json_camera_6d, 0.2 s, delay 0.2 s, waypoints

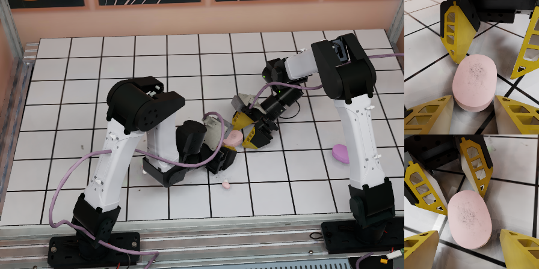R 103 3 1491, -73 66 20, -36 -61 71, 64. L 58 30 1477, 62 -21 76, 73 51 -46, 36. Camera 1124, 0 -67 -74
{"right": {"position": [0.103, 0.003, 1.491], "rotation": [-0.589, -0.446, -0.674, -0.355, -0.606, 0.712], "gripper": 0.064}, "left": {"position": [0.058, 0.030, 1.477], "rotation": [0.292, -0.835, -0.466, 0.730, 0.509, -0.455], "gripper": 0.036}}

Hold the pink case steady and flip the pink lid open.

{"right": {"position": [0.090, -0.008, 1.501], "rotation": [-0.573, -0.430, -0.698, -0.351, -0.640, 0.683], "gripper": 0.065}, "left": {"position": [0.058, 0.030, 1.477], "rotation": [0.289, -0.836, -0.467, 0.732, 0.507, -0.455], "gripper": 0.029}}
